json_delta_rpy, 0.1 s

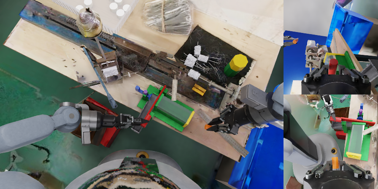R 238 -226 241, -14 46 -88, 94 -21 -26, 16. L 259 -11 117, 8 -96 -28, -14 26 -95, 25. Camera 116 -6 1044, 27 2 -96, 7 -100 0

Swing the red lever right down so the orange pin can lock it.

{"right": {"position": {"x": 5.4, "y": 11.4, "z": -0.3}, "rotation": {"roll": 0.1, "pitch": -0.8, "yaw": -1.0}, "grip": 0.01}, "left": {"position": {"x": -0.7, "y": 0.4, "z": -3.5}, "rotation": {"roll": 0.0, "pitch": -1.1, "yaw": -0.6}, "grip": 0.24}}
